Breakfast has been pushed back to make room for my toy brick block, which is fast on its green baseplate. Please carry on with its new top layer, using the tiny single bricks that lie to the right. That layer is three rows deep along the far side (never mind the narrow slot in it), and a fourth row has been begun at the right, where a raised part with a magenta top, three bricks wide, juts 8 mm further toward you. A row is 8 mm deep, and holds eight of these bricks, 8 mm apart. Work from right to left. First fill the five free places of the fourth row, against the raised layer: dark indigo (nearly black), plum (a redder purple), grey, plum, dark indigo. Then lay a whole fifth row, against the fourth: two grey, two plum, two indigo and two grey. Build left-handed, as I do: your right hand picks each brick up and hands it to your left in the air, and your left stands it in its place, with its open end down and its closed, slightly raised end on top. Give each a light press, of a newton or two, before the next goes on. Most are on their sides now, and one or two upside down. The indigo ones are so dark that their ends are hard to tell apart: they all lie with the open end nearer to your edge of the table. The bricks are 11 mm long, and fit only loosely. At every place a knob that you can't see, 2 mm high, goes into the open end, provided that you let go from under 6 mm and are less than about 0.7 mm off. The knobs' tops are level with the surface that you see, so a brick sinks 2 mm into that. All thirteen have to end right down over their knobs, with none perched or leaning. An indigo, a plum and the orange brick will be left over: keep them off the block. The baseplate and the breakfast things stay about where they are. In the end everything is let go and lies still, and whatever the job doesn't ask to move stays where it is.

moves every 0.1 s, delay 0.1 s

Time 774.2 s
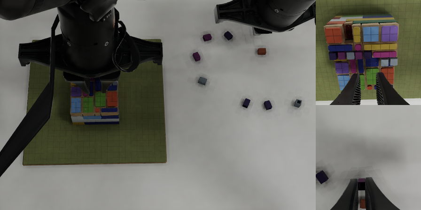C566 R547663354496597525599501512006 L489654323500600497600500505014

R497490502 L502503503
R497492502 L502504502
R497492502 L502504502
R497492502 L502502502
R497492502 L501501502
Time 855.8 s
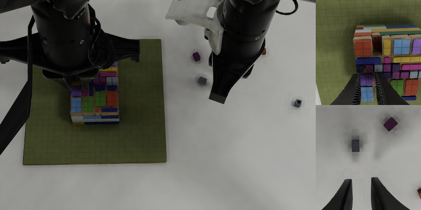C566 R533661332501600499537501593017 L482655325501600498600499504014

L499467498
L498475498
L498484497
L498491497
L499493497
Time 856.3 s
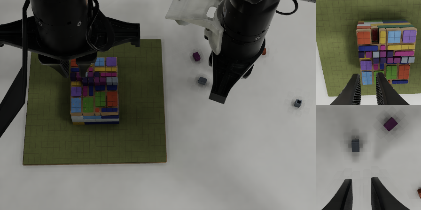C566 R533661332501600499537501593017 L482648326501600498600499505014

L499493498
L499493498
L499494498
L500496499
hold
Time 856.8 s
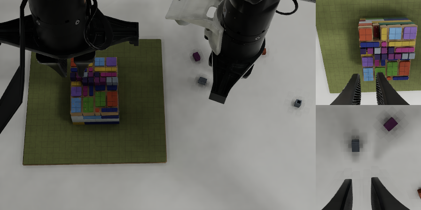C566 R533661332501600499537501593017 L482647325501600498600500505014

hold
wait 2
R496502502
R492503503
R490505503
R490507502
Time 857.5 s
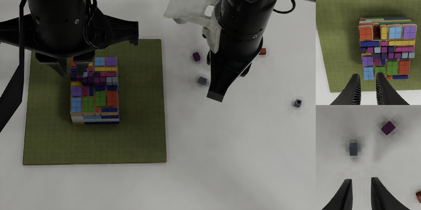C566 R532662333501600499537501593017 L482646325501600498600500505014

R491507499
R493506498
R494505499
R495504499
R496503499
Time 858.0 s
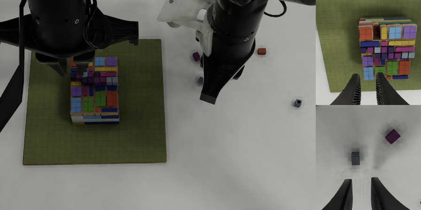C566 R530664333502600498537502593017 L482646325501600498600500505014

R495502500
R496502500
R496501500
R496501501
R496501500
R497501500
R498501500
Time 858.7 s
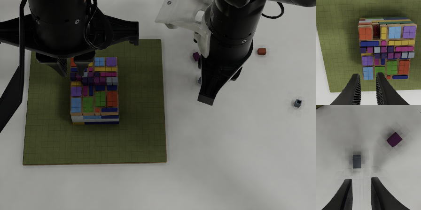C566 R530664333501600498537501593017 L482646325501600498600500505014

hold
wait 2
R499502498
R498504497
R498507497
R498510497
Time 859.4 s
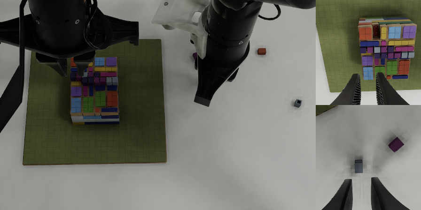C566 R528665333501600499537501593017 L482646325501600498600500505014

R500510498
R500509499
R501507499
R501505499
R501504499
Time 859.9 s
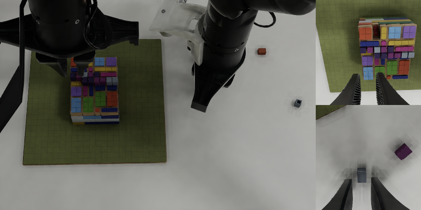C566 R528668333501600499537501593017 L482646325501600498600500505014

R501503499
R501502499
R501502499
R501501499
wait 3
R501500500500500500489
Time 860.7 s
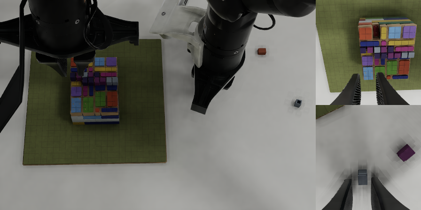C566 R528669332501600498537501593016 L482646325501600498600500505014

R501500500500500500489
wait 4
R500500500500500500506
hold
R500498500
R500496501
R500490500
R500485500
R500480501
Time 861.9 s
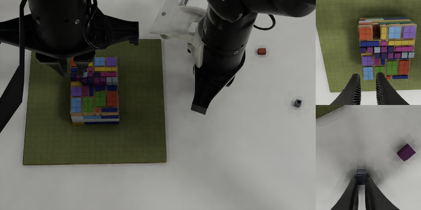C566 R528669332501600498537501593006 L482646325501600498600500505014

R500476501
R499478502
R498481503
R498486503
R498490502
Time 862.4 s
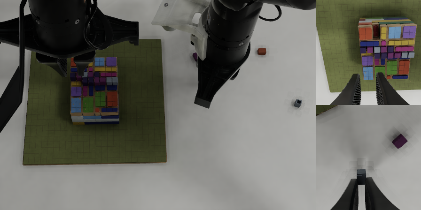C566 R529664332501600498538501593006 L482646325501600498600500505014

R497491502
R497492503
R498492503
R497492503
R498493502
R498496501
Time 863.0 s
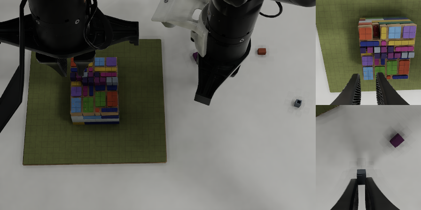C566 R528662332501600498538501593006 L482646325501600498600500505014

R499498500
hold
hold
R501495504504501501500 L503491497497505496500
R502490509508502501500 L507482494493509492500
R503489515516505503500 L513480490489516484500
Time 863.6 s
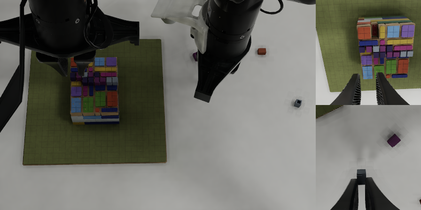C566 R528660333500600500538500592006 L483645325502600497600498502014

R505492520522506505500 L518483487487519478500
R500493521527506511500 L524488489489522471500
R493491521529504516500 L529490491492523466500
R480487509527500523500 L532493498498521464500
R470484499524497529500 L533497502501518464500
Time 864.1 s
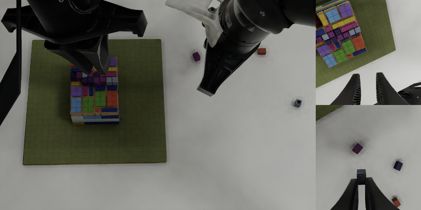C566 R528656340489595530546478586006 L492638322534592480590462477014

R462483481517493533500 L533509503503513470500
R458483469511490534500 L532518504504508476500
R461485462504489531500 L522518503503503486500
R464487460500489528500 L512515501501500493500
R471491467498491522500 L506511499
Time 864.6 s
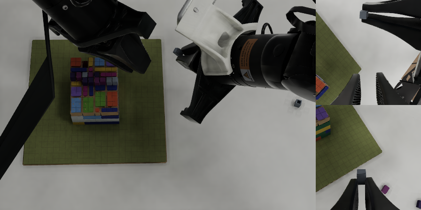C566 R516650331450575544548482586006 L503640324560577478567437461014

R476495475499493517500 L504509498
R485497486499496510500 L503509497
R491500491499498506500 L502508497
R497504495 L501508497
R499505495 L501507497
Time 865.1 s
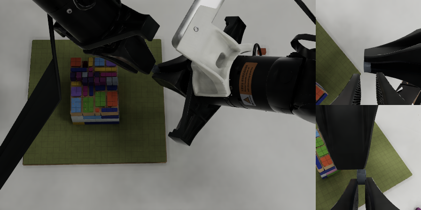C566 R509647325435566539544490589006 L504641324561576479566436461014

R500505495 L500507497
R500505495 L500506497
R500505497 L500504498
R500503498
hold
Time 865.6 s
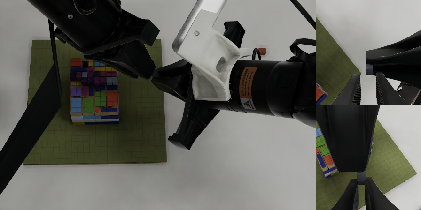C566 R508648323435565538544492590006 L504643323561576478566435462014

hold
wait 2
L501501499
L503502498
L503503498
L504504499
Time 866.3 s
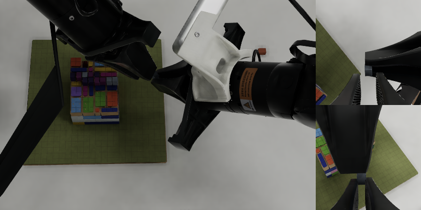C566 R508648323434565538544492590006 L505643323561576478566435462014

L503504499
L503504499
L502503499
L502502500
hold
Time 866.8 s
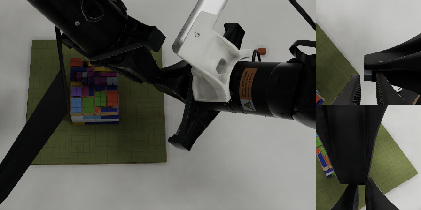C566 R508648323434565538544492590006 L506645322561576478566435462014

hold
hold
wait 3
L500500500500500500492
L500500500500500500492
hold
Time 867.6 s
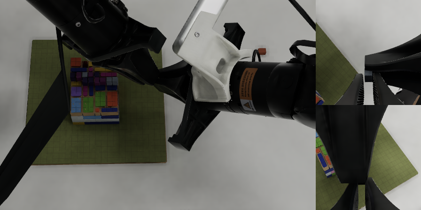C566 R508648323434565538544492590006 L506645322561576478566435462007

hold
hold
hold
L500500500500500500506
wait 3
R500500500500500500514
R500500500500500500510
R500500500500500500505
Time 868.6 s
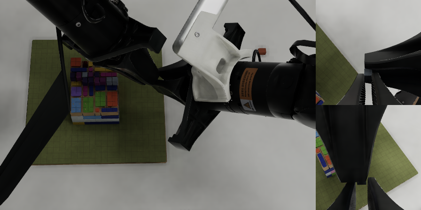C566 R508648323434565538544492590014 L506645322561576478566435462006

hold
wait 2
R511497504501501497500 L489496498498498506500
R522493508503503494500 L477492496496496512500
R537495516504506488500 L465496492494492522500
R548499524505509484500 L458500488494489529500
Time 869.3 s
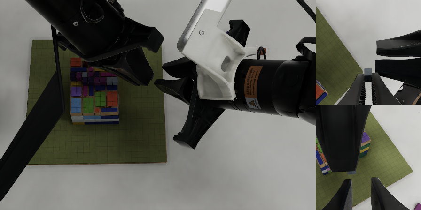C566 R511647324437566540545489589017 L503645321556579478572439466006

R557505527505510479500 L455506490497484533500
R561507528504510476500 L455509493500480536500
R567510524500509474500 L457510499505478534500
R570510521497509473500 L460510505509477532500
R564510513494507476500 L469511512512480526500
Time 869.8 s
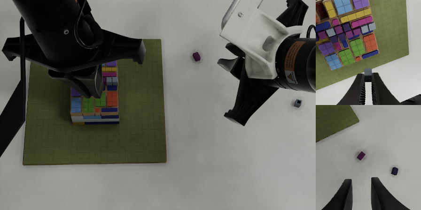C566 R534651334464579549549472582017 L487648318521596484597477488006

R549507504492502482500 L481507511509487516500
R549509495487500483500 L488509516510488512500
R543511485480496488500 L493509512507493507500
R539514476475493491500 L496509510505495505500
R521512473476489499500 L498507507502498503500
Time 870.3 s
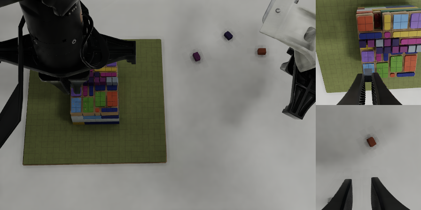C566 R555656334487592536543472586017 L482651322502600496600498504006

R508511473478487505500 L499505505
R500511479483488509500 L499503505
R497512485487489510500 L500501505
R497510492493493508500 L500500505
R498507497496496504500 L499499504
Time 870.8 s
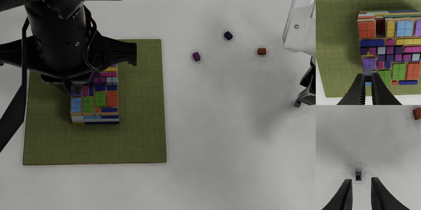C566 R559661325479597510530496595017 L481654322501600495600499505006

R499504499498499502500 L499499504
R500503499 L499499504
R500502500 L499499504
L499499504
L500499503
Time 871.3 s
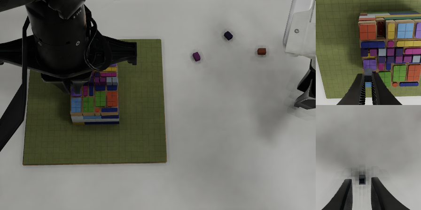C566 R559663325476597508528499596017 L481654323500600496600500505006

hold
hold
hold
hold
hold
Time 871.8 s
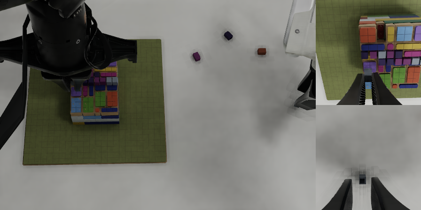C566 R559663325476597508528499596017 L481653323500600497600500505006

hold
hold
hold
hold
hold
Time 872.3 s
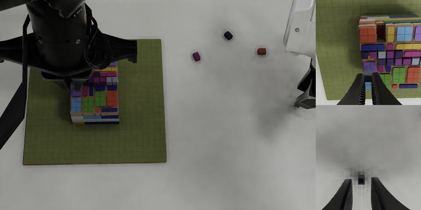C566 R559663325476597508528499596017 L481653323500600497600500505006

hold
R501502500 L501502501
R501504500 L503504503
R501507500 L503505504
R501509500 L503505504
R501510501 L502504503
R502510501 L502503502
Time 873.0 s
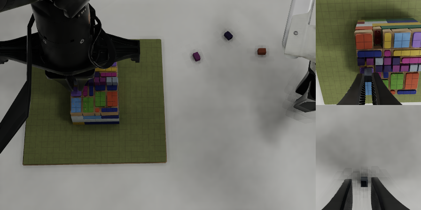C566 R559665325475597506527501596017 L482655324500600497600500505006

R502508500 L501502502
R502507499 L501502502
R502506498
R502505498
R502504497
